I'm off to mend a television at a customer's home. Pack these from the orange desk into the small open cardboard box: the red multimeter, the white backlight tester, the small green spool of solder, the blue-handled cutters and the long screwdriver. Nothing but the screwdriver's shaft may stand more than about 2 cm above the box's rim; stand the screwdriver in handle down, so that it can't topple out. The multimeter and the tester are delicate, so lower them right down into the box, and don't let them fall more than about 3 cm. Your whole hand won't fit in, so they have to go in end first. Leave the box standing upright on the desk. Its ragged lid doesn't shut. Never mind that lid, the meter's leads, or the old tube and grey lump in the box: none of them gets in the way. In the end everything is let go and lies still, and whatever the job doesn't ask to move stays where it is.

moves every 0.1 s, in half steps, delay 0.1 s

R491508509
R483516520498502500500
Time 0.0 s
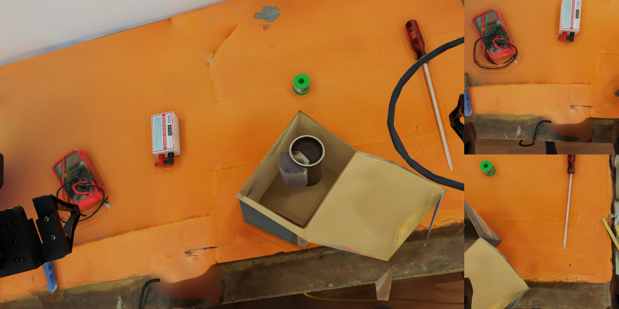C568 R555601296490588547598501518098 L420602269491589545598499522098

R466534535496502499491
R454546549496504499491
R453550555496506499494
R454550560498508500492
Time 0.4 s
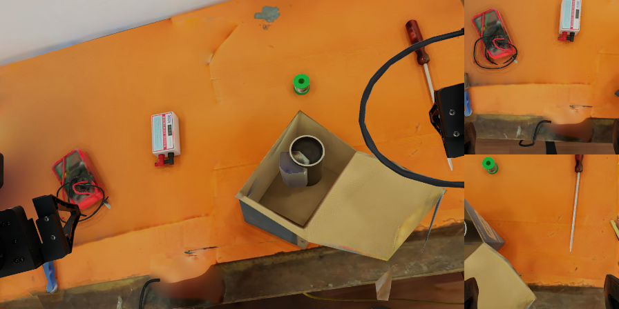C568 R550607300490589544598501520090 L420602269491589545598499522098

R456548562500510500492
R452552563500510500500
R464538549502508500500
R464538549502508500493
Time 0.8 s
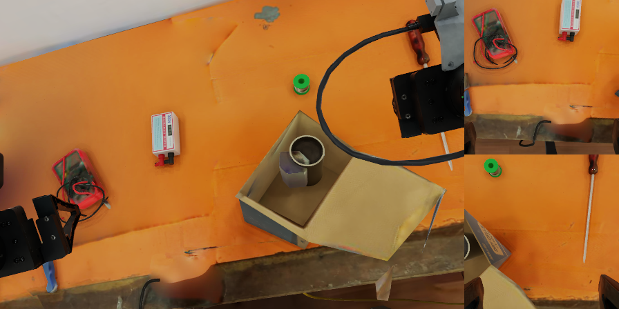C568 R542616308491591541598502518082 L420602269491589545598499522098

R464540549502508500493
R453552555500506500500
R463546543
R463546545498506498492
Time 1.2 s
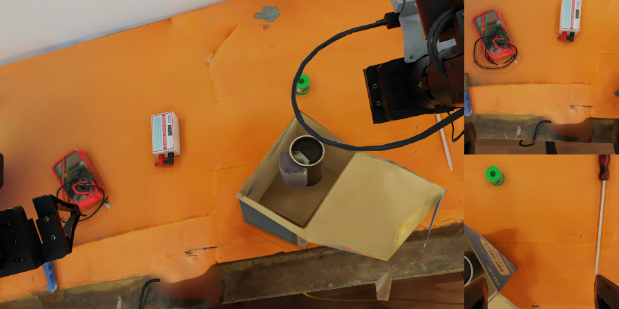C568 R536623314492591540599502516076 L420602269491589545598499522098

R460544546498508498492
R451552555498506498495
R460538546
R462530549504506501494
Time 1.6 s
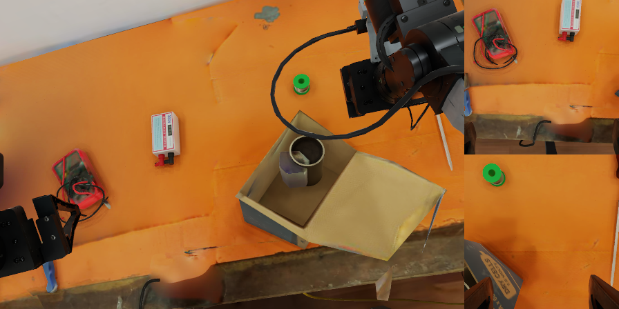C568 R531633320495593535599501514068 L420602269491589545598499522098

R459526552506506501494
R448536561504506501500
R456532548
R458536546502506500500
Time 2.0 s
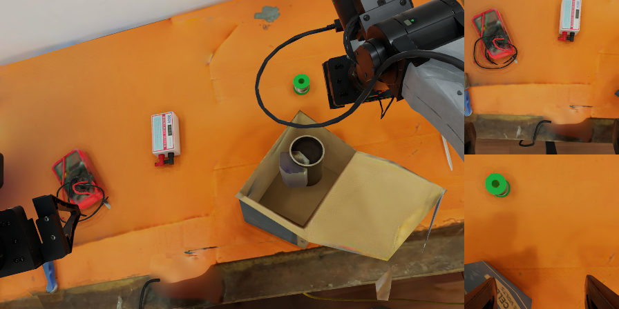C568 R525640326495594534599500512063 L420602269491589545598499522098

R458534548502506500500
R450540561502506500500
R458534546
R459540542
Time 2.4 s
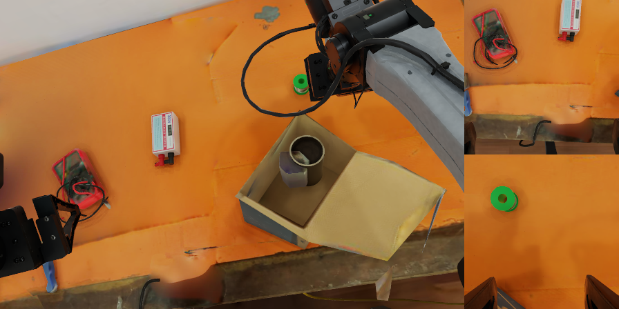C568 R519647333496594533599500510063 L420602269491589545598499522098

R459540542500504500500
R451544555502506500500
R459540544
R465540533498504498500
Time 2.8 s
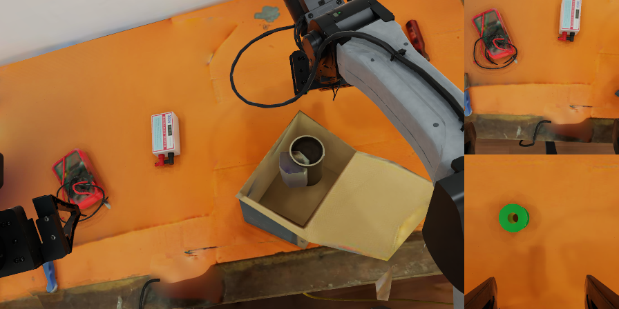C568 R513655340497595532600501508063 L420602269491589545598499522098

R469532530
R469528532500504498500
R474532522
R477530517
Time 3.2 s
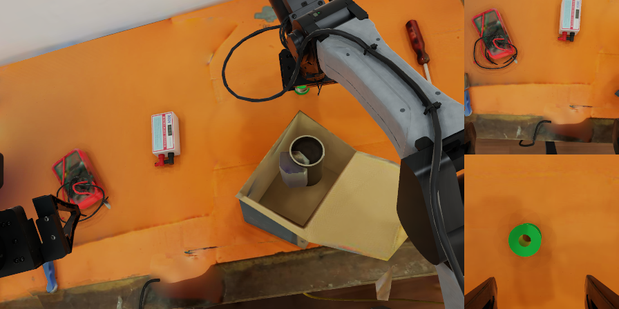C568 R509660345497595532600501507063 L420602269491589545598499522098

R482526513
R487516508498502498500
R489514506
R487514506
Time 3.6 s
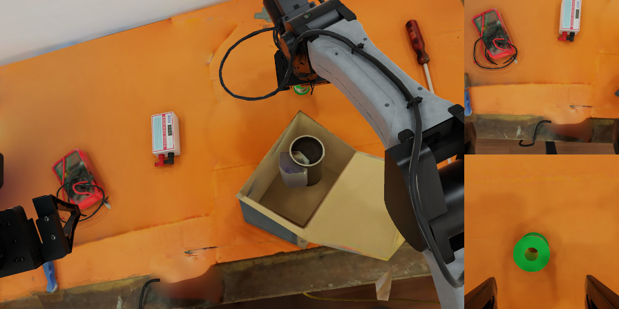C568 R507664347497595531600501506063 L420602269491589545598499522098

R487518506
R485522506497500495500
R485522504495500495500
R487516504
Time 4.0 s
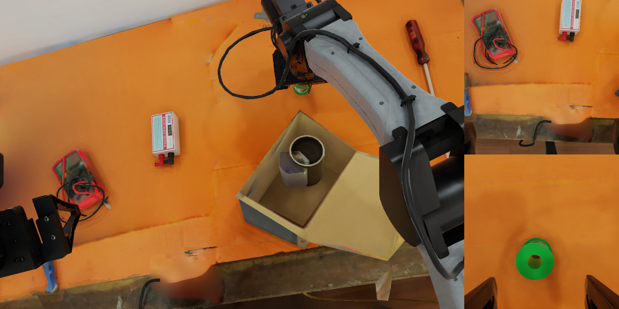C568 R506666348497595531600501506063 L420602269491589545598499522098

R492510497
R497508493
R497506493
R495506495
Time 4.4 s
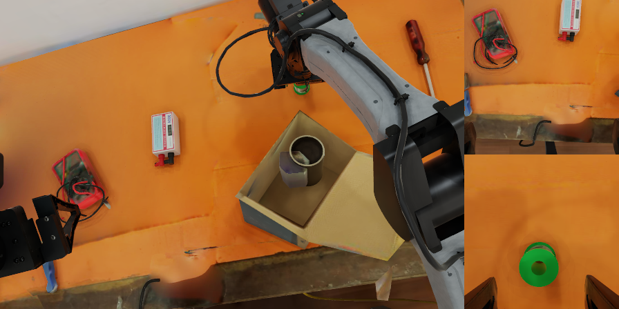C568 R505666349498595530600501506063 L420602269491589545598499522098

R494506497
R496506497
R500506498
hold
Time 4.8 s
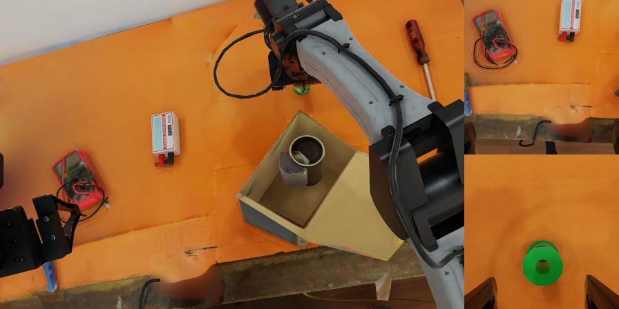C568 R504667348499596529600499506063 L420602269491589545598499522098

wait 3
R501506504
R501512506
R500522510
R500528514
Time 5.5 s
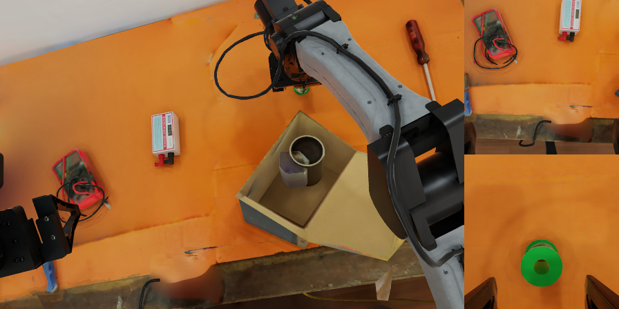C568 R505669348500596528600499506063 L420602269491589545598499522098

R499526518
R499520518
R500516516
R501512516506500503500
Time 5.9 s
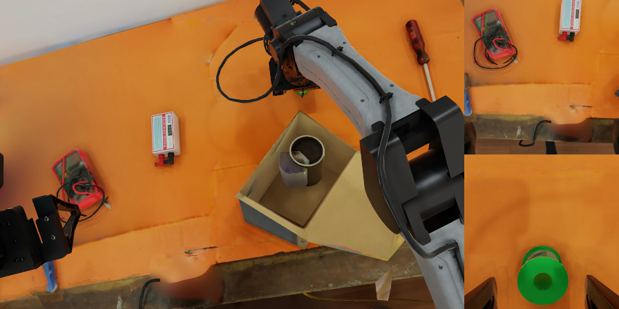C568 R504673349500596527600498506063 L420602269491589545598499522098

R502512514506500503500
R502512510
R505518507
R506524503
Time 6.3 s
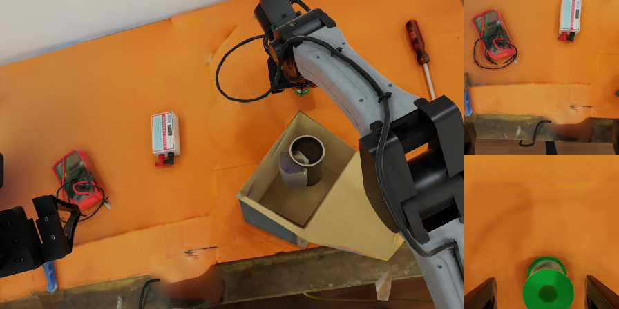C568 R503673351499595530600499506063 L420602269491589545598499522098

R508524501
R508520499
R508516499
R506512499
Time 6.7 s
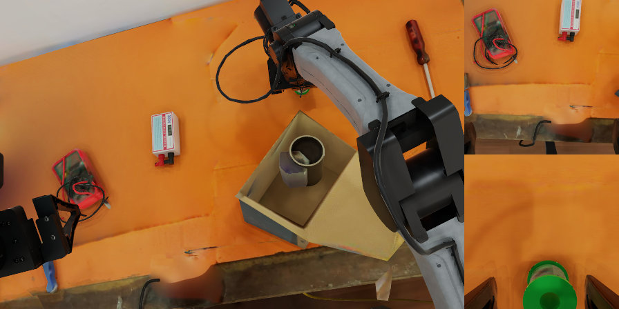C568 R503675351499595530600499506063 L420602269491589545598499522098

R507514497
R506514499
R506510499
R504504501
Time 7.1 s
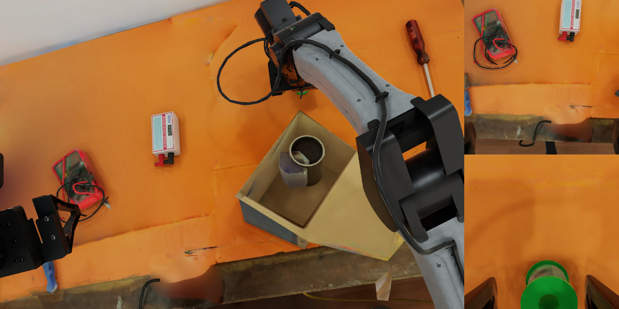C568 R503676350499596530600499506063 L420602269491589545598499522098

R504502501
hold
hold
R500494502
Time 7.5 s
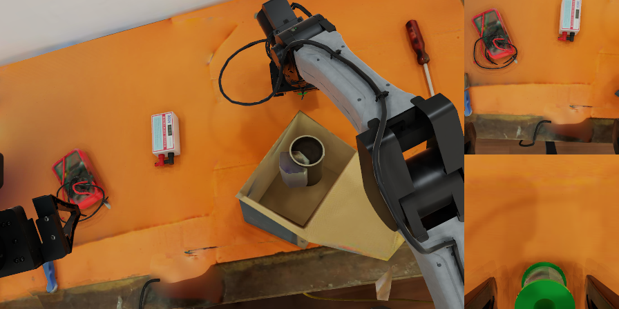C568 R504677350499596529600499506063 L420602269491589545598499522098

R498494500
R498496500
R498496500
R498496500
R498496500
R498496500
R498496500
R498496500
R498496500
R500496500
R500496500
R500496500
R500496500
R500496500500500500460
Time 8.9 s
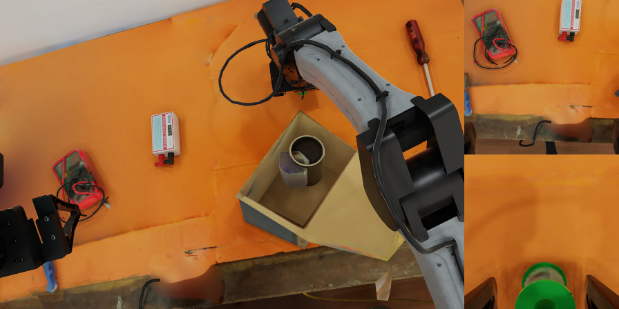C568 R504677350499596529600499506063 L420602269491589545598499522098

R500496500500500500460
R500496500500500500469
R500496502500500500480
R500496502500500500480
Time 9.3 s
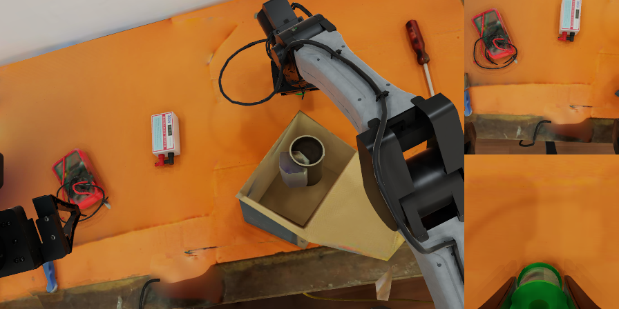C568 R504677350499596529600499506033 L420602269491589545598499522098

R500496502500500500480
R500486502 L502510510504500501500
R500478502 L506520523510502502500
R498456502502506500490 L510542540518502503493
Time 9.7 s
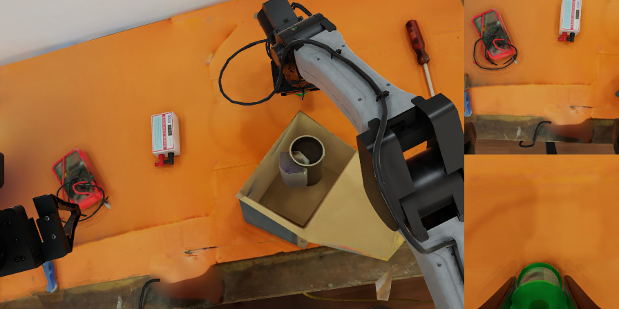C568 R504677350499596528600499506033 L420603270491589545598499521098

R498438500504510501490 L514548553528502504493
R498428498504512501490 L513544561533500507500
R502416488504518501490 L509538570539498508494
R501404480504522501490 L504538576543498509494
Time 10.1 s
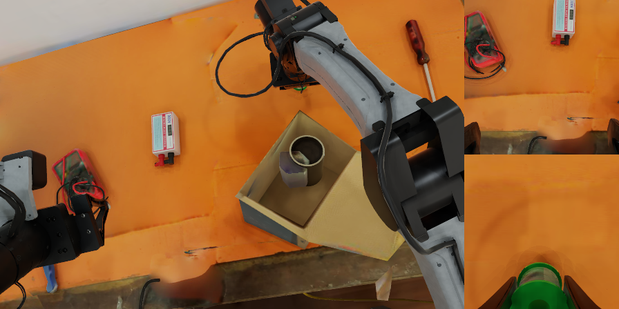C568 R504671350500596528600499503033 L424615274493586550598498518090

R500392472506526499490 L502542577545498509500
R495404477508520499490 L496518564537496508500
R493408465508522499490 L498514566539498508494
R495412453506524499490 L499516571543498509494
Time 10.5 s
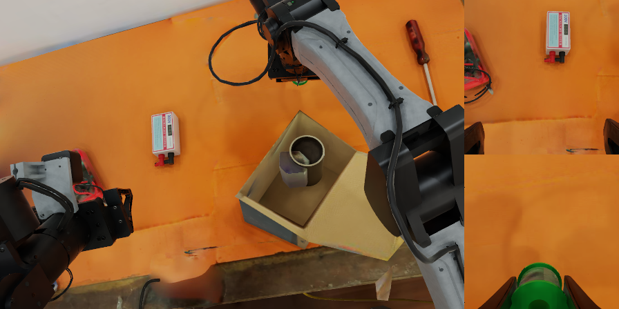C568 R504660347502596528600499494033 L426626282492579561599497516085

R497410443506528499490 L506540568543498509500
R499424455506522499490 L502522555536498506500
R498432447506524499490 L498510562540498506500
R502442438505526497490 L497510570543498509500
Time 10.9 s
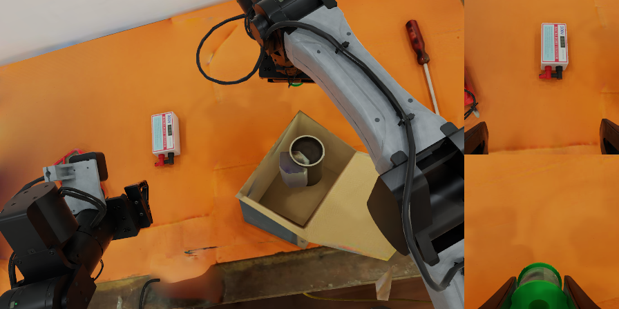C568 R503649340504596529599500485033 L428636288491571570599497515080

R502442425505528497490 L503538571543498509500
R501450439505522497490 L504530555534498505500
R500452437507524497490 L501520559538498506500
R504458434507528497490 L499510569545498507500
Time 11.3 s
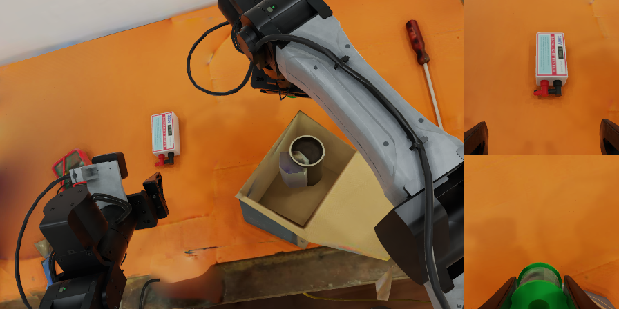C568 R501642331507596528597500476033 L430646294491562578599498513080

R505462418505530495490 L503530571545500507500
R502466436507524497490 L504520555538498506500
R502466434509524497490 L501504557541498506500
R507472428507528497490 L500492563547498507500
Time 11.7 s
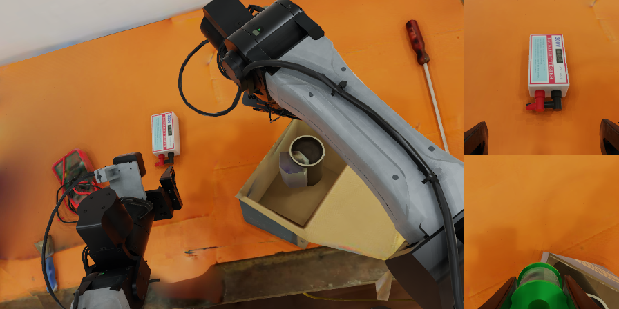C568 R500638320511595528594499466033 L431658300491554584599499512080

R507474416507530495490 L502512563548500505500
R504476436507524497490 L501508545538498504500
R505482442507524497490 L500482536536498504500
R512490449507524497490 L497458532536498504500
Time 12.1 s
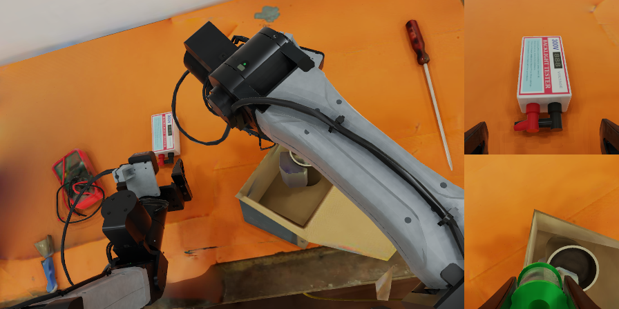C568 R499635309513595527591500458033 L432666306490544589599499511080

R514496450507522495490 L498466528530498503500
R509492453507518495490 L499486520520498501500
R508488461509516495490 L500490516514498500500
R511490469507516495490 L500488514514498500500
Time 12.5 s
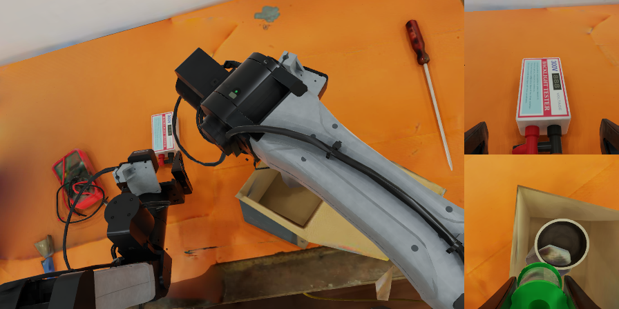C568 R498635302515595527587500450033 L432664309490534593599500511080

R513492480507512495490 L498486512512498500500
R513494482505510495490 L498488510510498502500
R513496480507510495490 L498488510508498501500
R512496478507508495490 L499490508506498501500
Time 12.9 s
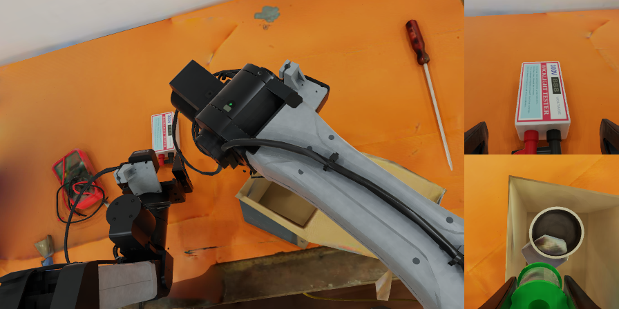C568 R498635299516595526584500446033 L432664310490532594599500511080

R512496476507508495490 L499492508
R509494481507508495490 L499494508
R510492487507506495490 L499494508
R511492494507506495490 L499496506
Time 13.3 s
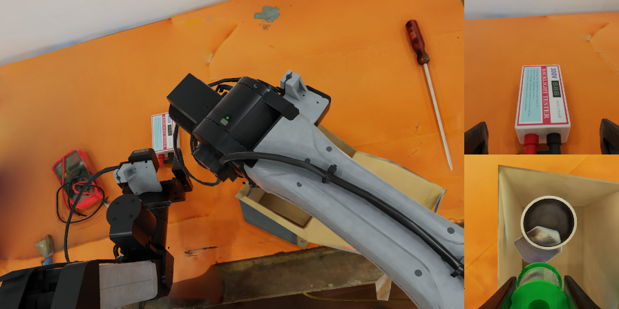C568 R498636296517595526583500444033 L432664310489530595599500511080

R513492494507504495490 L500496502
R513492494505502495490
R513492494505502495490
R511492496505502495490
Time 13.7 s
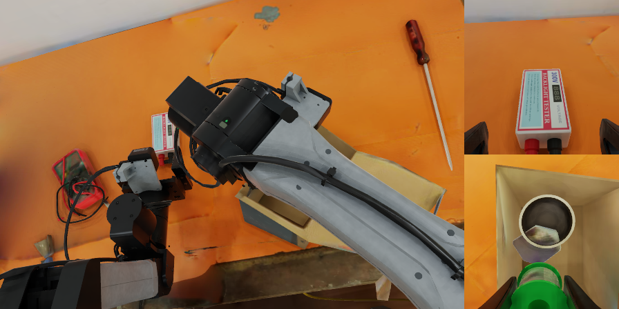C568 R498636295518595526582500443033 L432663311489529595599500511080

R509496497
R506500499
hold
hold
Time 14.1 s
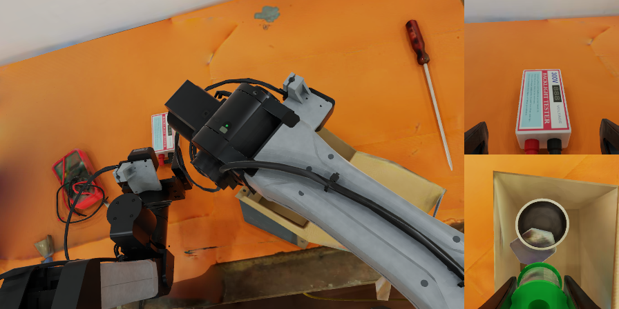C568 R499635295520594528582500443033 L432663311489529595599500512080

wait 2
R500506500 L499506504
R502508502498498502490 L498510510
R502528502 L497518520
R499542506499496504490 L496522528
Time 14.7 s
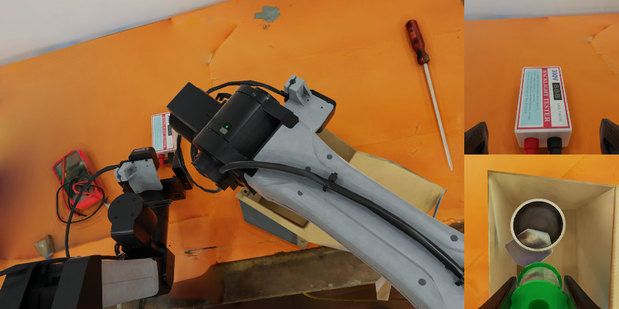C568 R500636295521594527582498442033 L432664312489530595599500512080

R497564508501496504490 L495524530
R490576513503496507490 L496524526
R485558516503496509490 L497514518
R483560520504498511490 L498510516
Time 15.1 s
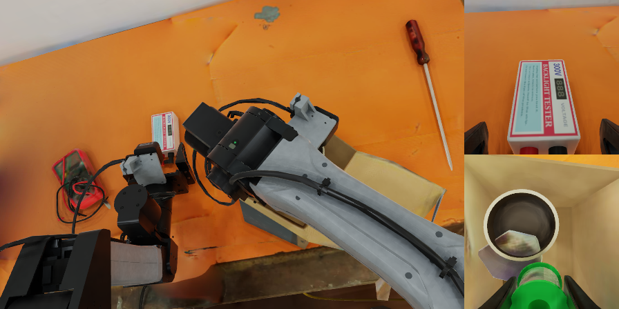C568 R502646293524594525582495443033 L431670316489531594599500512080

R480566521506498511490 L498510516
R483562516503498509490 L498508514
R483562516503498509490 L498506510
R481558519505498509490 L499502508
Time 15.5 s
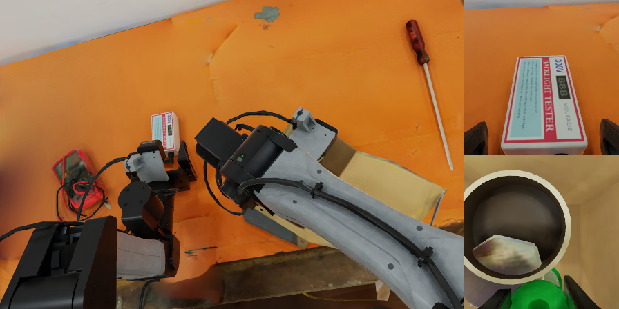C568 R502655293522594527582497443033 L431672318489531595599500512080

R485564516501498506490 L497498508
R488562514 L497500506
R486556514
R490554513
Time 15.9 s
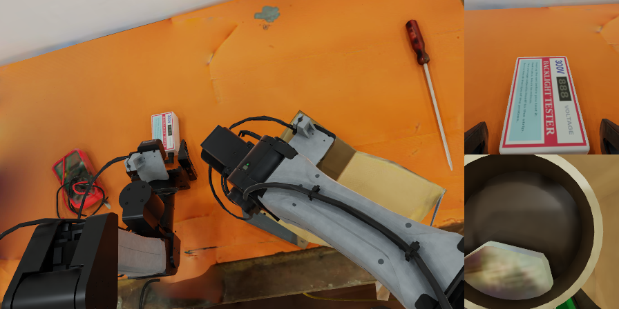C568 R501662294520594529582500443033 L431673318489530595599500512080

R493544509
R493540509
R493538507
R495542507
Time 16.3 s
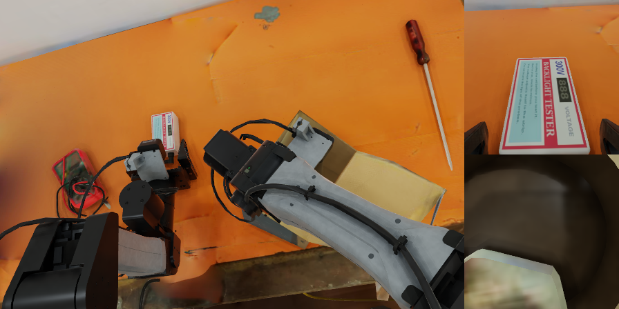C568 R500665294519594530582501443033 L431673319489530595599500512080

R497544506
R497542506
R497538504
R497532506
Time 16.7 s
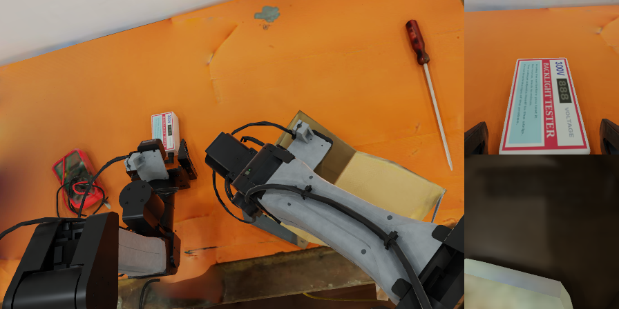C568 R500668294519594530582501443033 L431673319489529595599500512080

R497528504
R497526504
R499526504494498497490
R500526502494498497490
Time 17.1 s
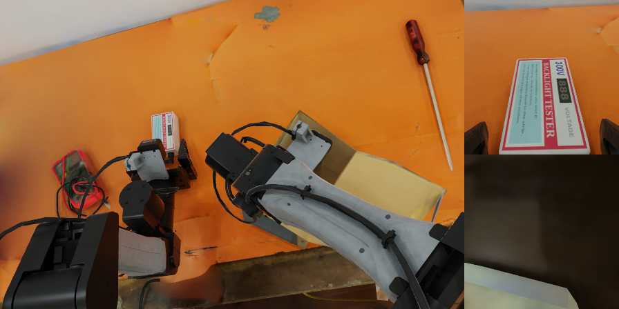C568 R500669295518594530583502444033 L431673319489529595599500512080

R500522502
R498510502
R498502502
hold
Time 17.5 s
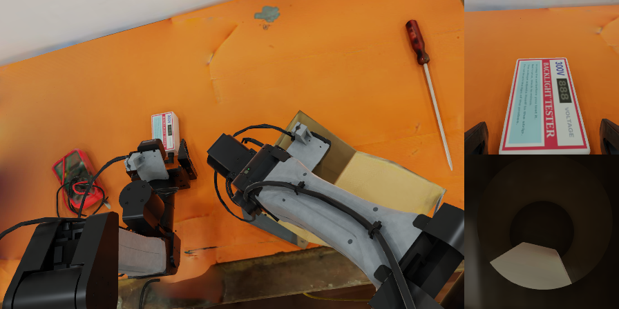C568 R500672295520594528583499444033 L431673319489529595599500512080

hold
hold
hold
R500500500500500500514 L502500500500500500460
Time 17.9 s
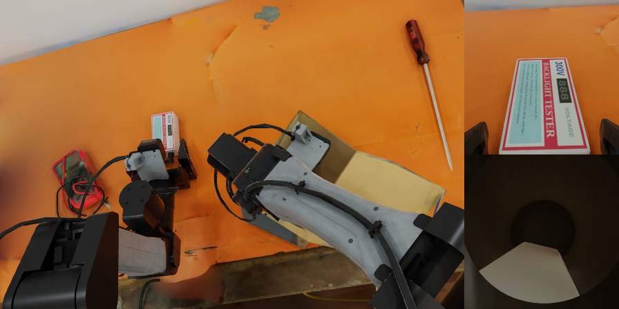C568 R500672295519594528583500444033 L431673319489529595599500512080

R500500500500500500510 L502500500500500500460
R500500500500500500508 L500500500500500500467
L498500498500500500479
L500500500500500500479
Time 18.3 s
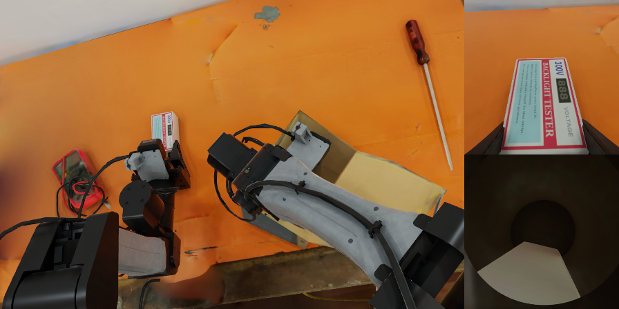C568 R500672295519594528583500444043 L431673319489529595599500511050

L502500498500500500479
R500494500
R500488500
R500468500 L498490498
R500446502 L500482498
R498418502 L507452495492504501490
R498398502 L515420492485508504490
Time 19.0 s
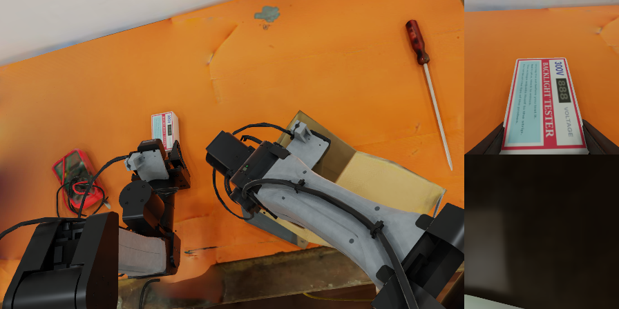C568 R500670295520594527583498444043 L431672319489530595599500511050

R502386498 L533392481474516508490
R505380495 L553378474468522511490
R512382490 L575396463457528514490
R516386488 L588418455447532514490
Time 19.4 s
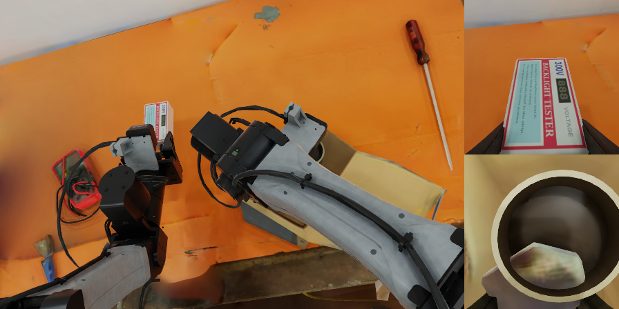C568 R498656297519594528583500444043 L435654317492537593600504506050

R531388493505494497500 L594440442439532515490
R549388499509490495500 L594450430435530514490
R573412511513484494500 L582458426441526515490
R585430525519480493500 L571460424447522514490
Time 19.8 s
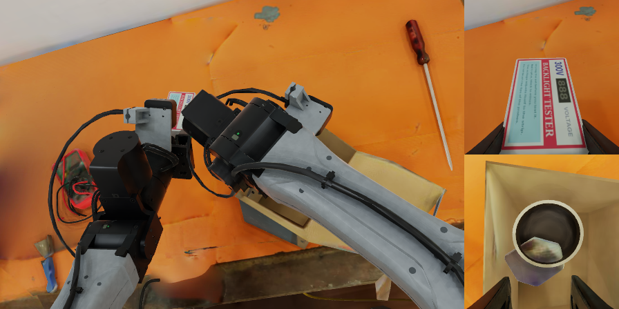C568 R501642297518594530584501446043 L451639314505556583599510487050

R590452532524478492500 L556462428455516515490
R588478536524476492500 L551458433459514514490
R578492543526474492500 L550450437465514515490
R573498550529474494500 L550446441468514513490
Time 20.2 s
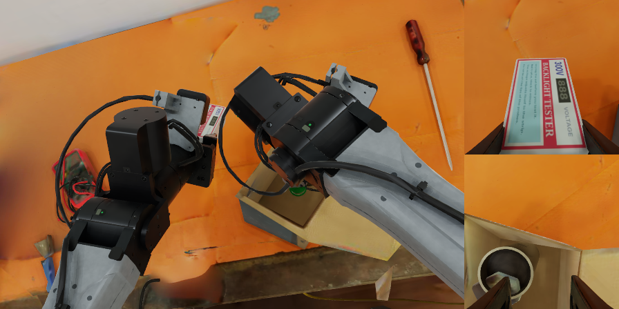C568 R516638300519591536588500453043 L463633307511572568596511474050

R548490544527478498500 L532466452474510512490
R543490547529478498500 L532478452470508511490
R547492552531476499500 L535480447468510513490
R561504552531474497500 L547466447468512513490
